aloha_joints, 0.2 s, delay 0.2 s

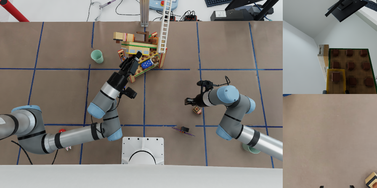R joints 33 -91 120 -59 116 78, 326 -279 117, 4 28 -96, -6 -96 -29, 45. L joints -21 -125 -101 -183 -49 124, 476 22 462, 78 -59 20, 51 43 -74, 32. Camera 143 -10 1103, 24 2 -97, 1 -100 -2
[-0.365, -2.190, -1.759, -3.200, -0.862, 2.172, 0.36, 0.571, -1.597, 2.092, -1.036, 2.018, 1.353, 0.51]

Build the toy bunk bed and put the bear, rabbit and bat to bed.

[-0.525, -2.351, -1.757, -2.585, -1.090, 1.673, 0.00, 0.542, -1.596, 2.162, -1.480, 1.986, 0.459, 0.52]
